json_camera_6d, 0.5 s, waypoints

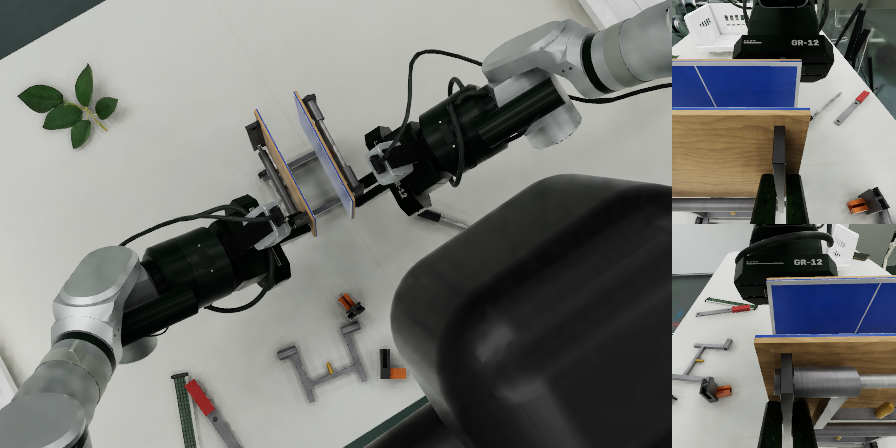R 33 -39 1051, -80 48 37, -46 -88 14, 5. L -52 4 1043, 79 -35 50, 47 87 -13, 5. Camera 1167, 0 -16 -99
{"right": {"position": [0.033, -0.039, 1.051], "rotation": [-0.391, 0.065, -0.918, -0.464, -0.875, 0.135], "gripper": 0.005}, "left": {"position": [-0.052, 0.004, 1.043], "rotation": [0.390, -0.340, -0.856, 0.468, 0.873, -0.134], "gripper": 0.005}}

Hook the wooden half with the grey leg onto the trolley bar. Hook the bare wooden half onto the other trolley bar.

{"right": {"position": [0.031, -0.037, 1.058], "rotation": [-0.390, 0.065, -0.919, -0.464, -0.876, 0.135], "gripper": 0.000}, "left": {"position": [-0.052, 0.004, 1.043], "rotation": [0.391, -0.341, -0.855, 0.469, 0.873, -0.134], "gripper": 0.000}}
